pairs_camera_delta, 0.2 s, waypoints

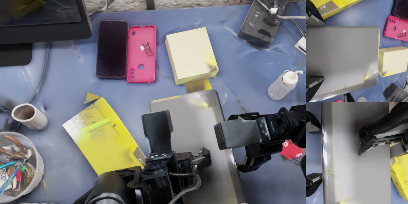R 183 100 781, -34 32 88, -17 -94 28, 82. L 62 118 765, 24 -15 96, 95 -15 -26, 95. Camera 860, 0 -28 -96

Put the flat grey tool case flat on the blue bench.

R: position x=+23 y=+13 z=-7 rotation rx=-0.2 ry=+0.1 rz=+1.8 grip=-1 | L: position x=+47 y=+3 z=-8 rotation rx=+0.0 ry=+3.3 rz=+3.8 grip=-5
